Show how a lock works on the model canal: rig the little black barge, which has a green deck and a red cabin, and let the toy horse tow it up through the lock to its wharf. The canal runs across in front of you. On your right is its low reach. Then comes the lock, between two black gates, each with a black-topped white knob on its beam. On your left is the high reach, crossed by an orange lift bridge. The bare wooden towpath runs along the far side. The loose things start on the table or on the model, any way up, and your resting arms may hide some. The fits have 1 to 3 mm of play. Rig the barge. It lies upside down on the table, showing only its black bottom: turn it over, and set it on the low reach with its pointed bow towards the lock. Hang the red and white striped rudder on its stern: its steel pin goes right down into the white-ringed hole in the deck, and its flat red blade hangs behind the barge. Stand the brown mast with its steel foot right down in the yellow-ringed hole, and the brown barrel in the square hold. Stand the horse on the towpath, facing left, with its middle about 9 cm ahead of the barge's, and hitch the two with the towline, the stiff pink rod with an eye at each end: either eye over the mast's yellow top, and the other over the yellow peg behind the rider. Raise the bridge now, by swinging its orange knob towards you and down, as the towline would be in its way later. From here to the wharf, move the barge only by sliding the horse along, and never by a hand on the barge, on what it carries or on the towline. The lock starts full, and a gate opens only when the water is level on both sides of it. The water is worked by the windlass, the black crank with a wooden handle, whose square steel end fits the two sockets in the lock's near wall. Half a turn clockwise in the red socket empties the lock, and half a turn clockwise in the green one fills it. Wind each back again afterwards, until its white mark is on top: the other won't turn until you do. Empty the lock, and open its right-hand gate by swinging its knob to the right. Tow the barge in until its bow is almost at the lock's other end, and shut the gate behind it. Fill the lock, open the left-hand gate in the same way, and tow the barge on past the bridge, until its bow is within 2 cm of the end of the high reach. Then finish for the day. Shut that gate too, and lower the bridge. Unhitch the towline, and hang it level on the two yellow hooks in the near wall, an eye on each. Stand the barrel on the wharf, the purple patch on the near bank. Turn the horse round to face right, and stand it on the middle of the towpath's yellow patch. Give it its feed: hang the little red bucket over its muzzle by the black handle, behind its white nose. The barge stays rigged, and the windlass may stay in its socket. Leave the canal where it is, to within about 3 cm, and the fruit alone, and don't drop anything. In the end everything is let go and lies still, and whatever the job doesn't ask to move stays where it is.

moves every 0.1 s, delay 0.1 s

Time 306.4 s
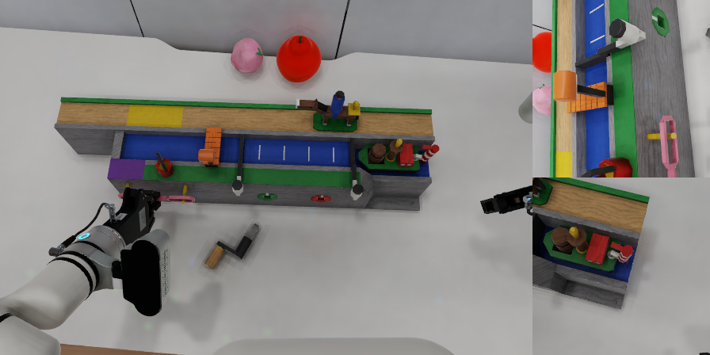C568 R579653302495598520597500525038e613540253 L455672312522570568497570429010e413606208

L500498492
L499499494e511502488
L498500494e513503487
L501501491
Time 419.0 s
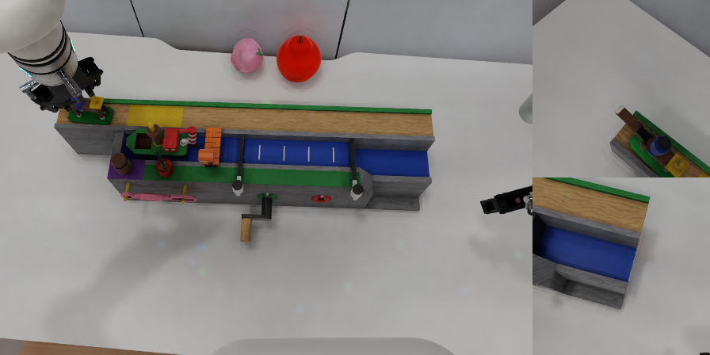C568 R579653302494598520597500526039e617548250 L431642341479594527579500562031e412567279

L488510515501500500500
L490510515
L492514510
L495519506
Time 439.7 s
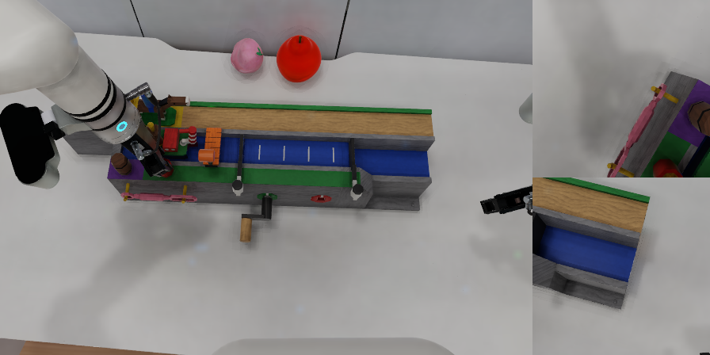C568 R579653302494598520597500526039e617548250 L459660322515598508454500589023e411568278

L500500500500500500489
L500500500500500500489
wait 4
L501488500501501500490
L502475501501503500490
L506467506502506500490
L508467509503508501490
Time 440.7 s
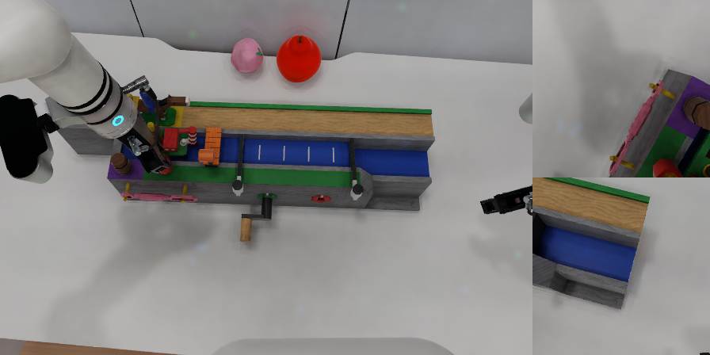C568 R579653302494598520597500526039e617548250 L460652323516598508458499591023e411564279

L514471515503511501490
L518474521504514501490
L523483526505515500490
L526492528504516500490
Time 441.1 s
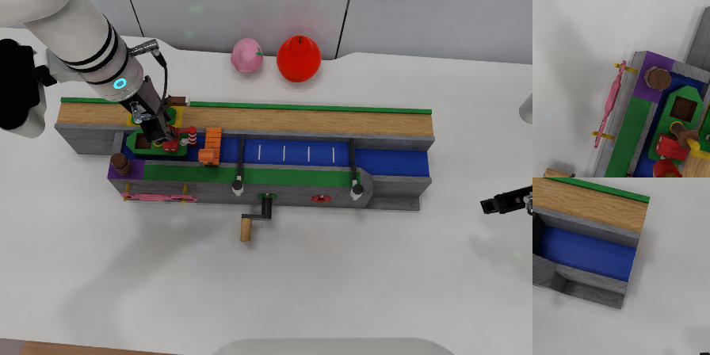C568 R579653302494598520597500526039e617548250 L466643331516598511476493597023e417560283

L523502527504515500490
L521508525504514500490
L515515520503511501490
L512518516503509501490
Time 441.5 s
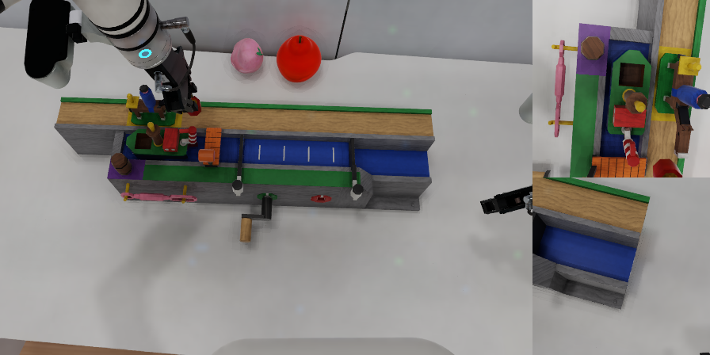C568 R579653302494598520597500526039e617548250 L473646342517598513496488599023e427562287

L507518510502507500490
L502517507501505500490
L496515504
L493513502
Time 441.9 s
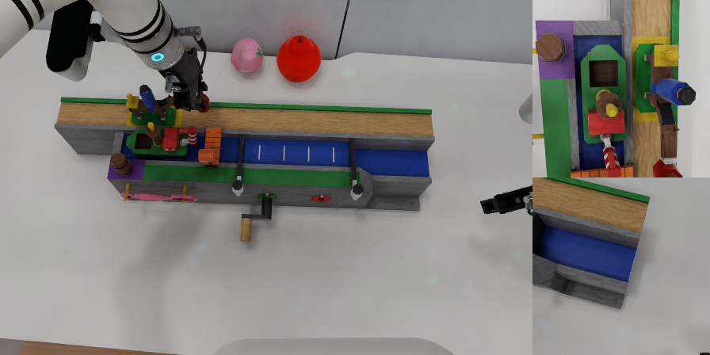C568 R579653302494598520597500526039e617548250 L474652345518597514505485599023e432565288

L495508501
L498503500
hold
hold
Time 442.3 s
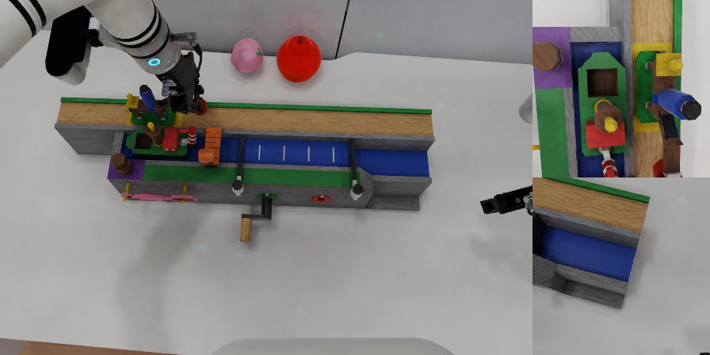C568 R579653302494598520597500526039e617548250 L472654346518597513504486599023e432567288

hold
L498500500
L496500500
L494500500500501499490
L494499500
L493499500
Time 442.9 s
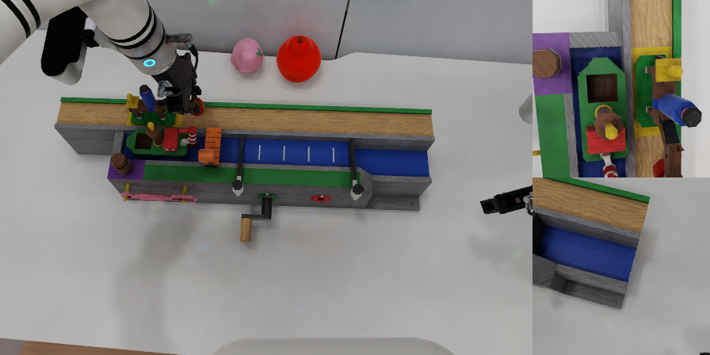C568 R579653302494598520597500526039e617548250 L470655345518597513506486599023e431567288

L494499501
L494500501
L494500500
L493500500
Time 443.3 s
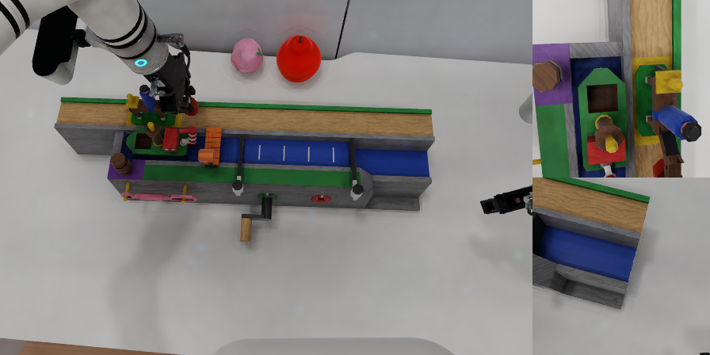C568 R579653302494598520597500526039e617548250 L468655346519597513506486599023e430567287

L493500501
L496501501
L498503501
L499502500
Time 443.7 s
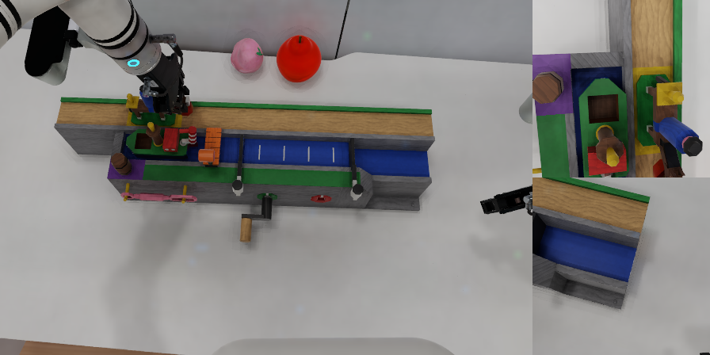C568 R579653302494598520597500526039e617548250 L466655346519597513506485599023e429567287

hold
hold
hold
hold
L501500500500500500514
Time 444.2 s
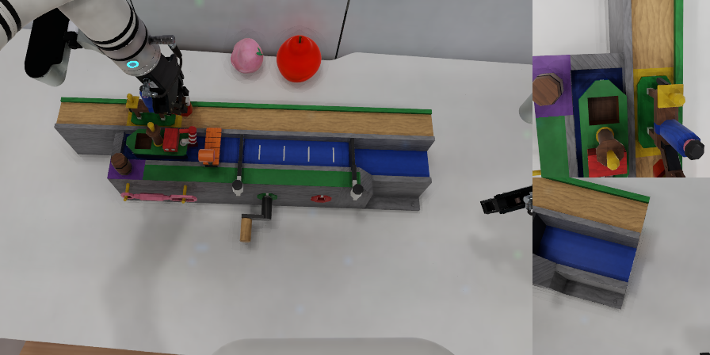C568 R579653302494598520597500526039e617548250 L466656346519597513506486599023e429567287

L500500500500500500514
L500499501500500500510
hold
hold
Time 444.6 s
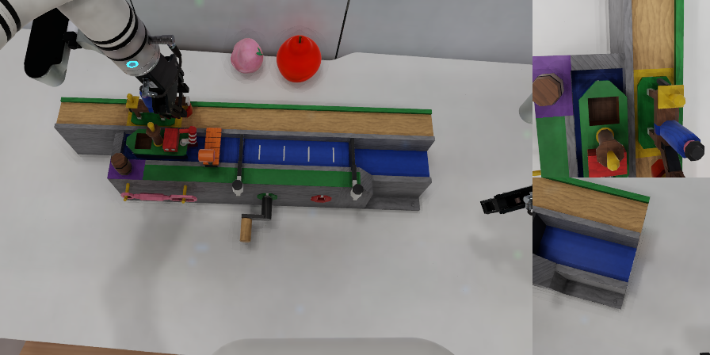C568 R579653302494598520597500526039e617548250 L466656346519597513505486599034e429567287

hold
hold
hold
hold
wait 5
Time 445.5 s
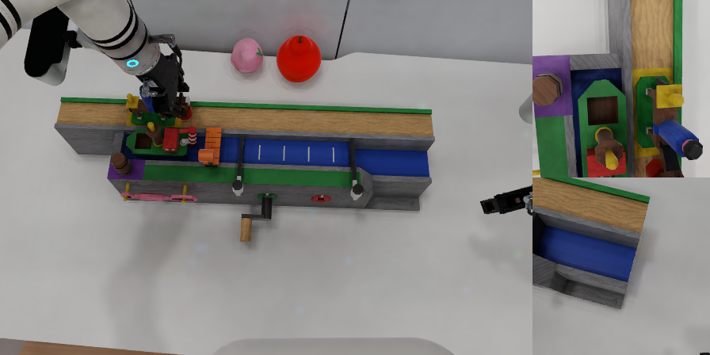C568 R579653302494598520597500526039e617548250 L466655346519597513505486599034e429567287

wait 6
L498491498
L497481497
L493476498
L492476499
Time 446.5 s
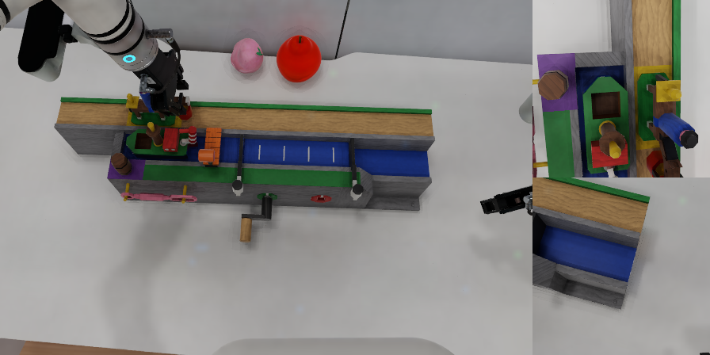C568 R579653302494598520597500526039e617548250 L466650345519597513506486599035e425564286

L485477490
L478479481
L467480474500499501516
L464479472500498501516
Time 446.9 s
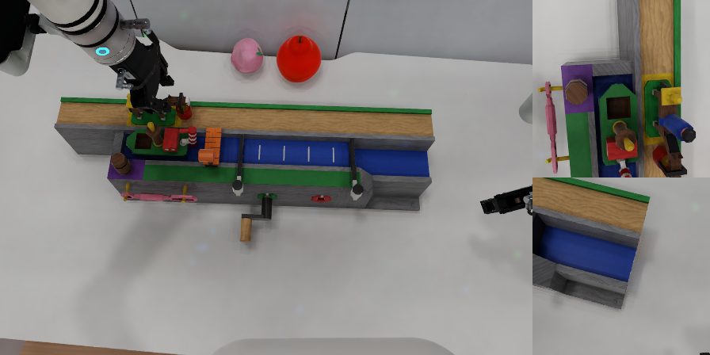C568 R579653302494598520597500526039e617548250 L460640337520597513507486599041e415559282

L464479472500498501521
L465480472500499501513
L467481473500499501507e472475472
L468482474e476474472
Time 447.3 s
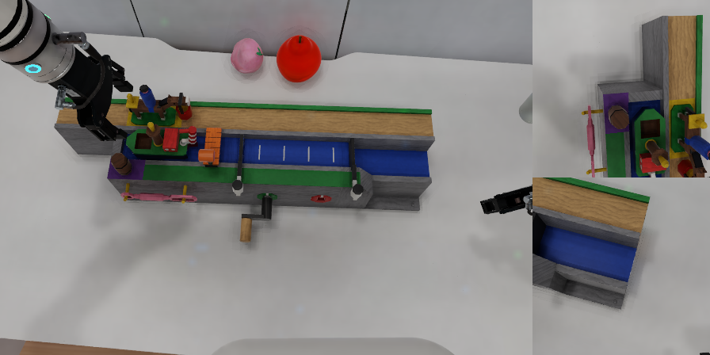C568 R579653302494598520597500526039e617548250 L448632326520597513506486599061e403552273

L479488487
L490497497
L498500499
hold
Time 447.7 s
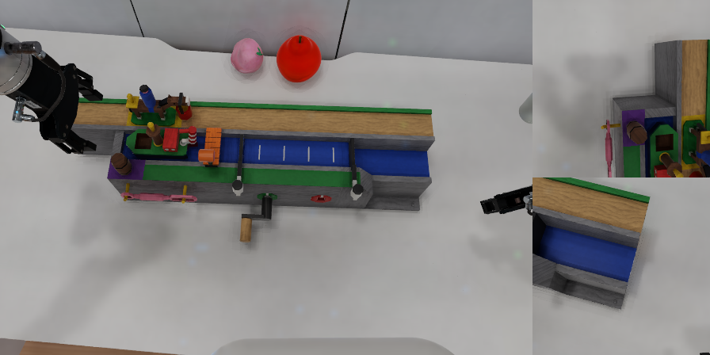C568 R579653302494598520597500526039e617548250 L443629322519597513506486599061e398548268

hold
hold
hold
hold
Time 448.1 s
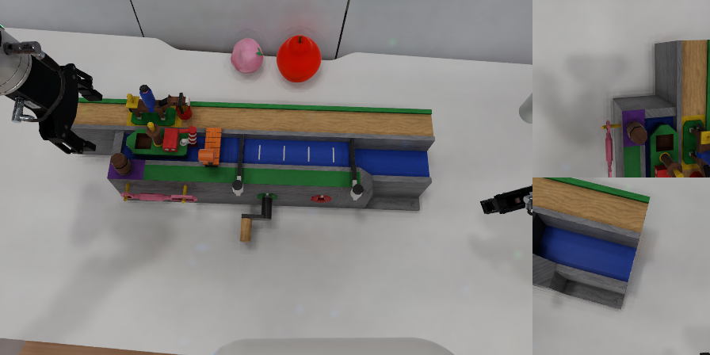C568 R579653302494598520597500526039e617548250 L443628322519597513506485599061e398548267

hold
hold
hold
hold
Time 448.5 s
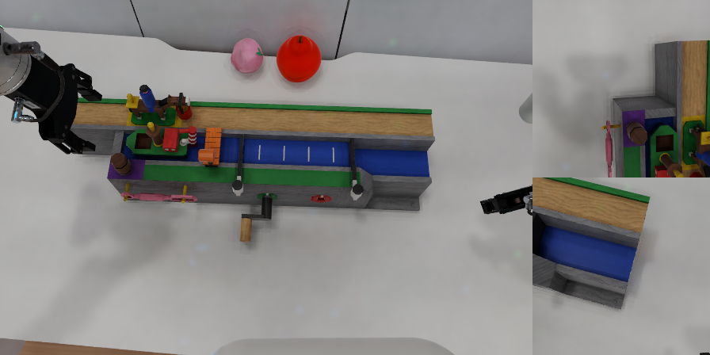C568 R579653302494598520597500526039e617548250 L443628322519597513505485599061e398547267

hold
hold
hold
hold
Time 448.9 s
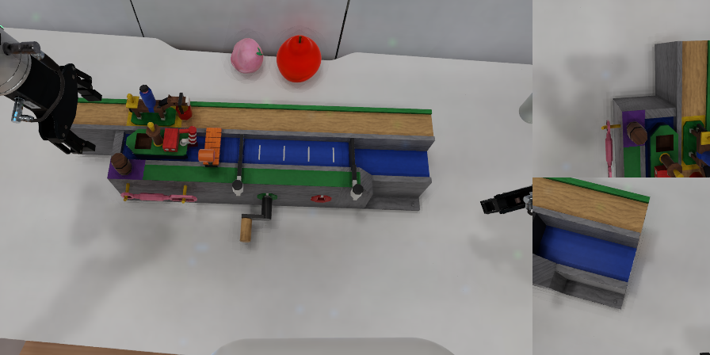C568 R579653302494598520597500526039e617548250 L443628322519597513505485599061e398547267

done
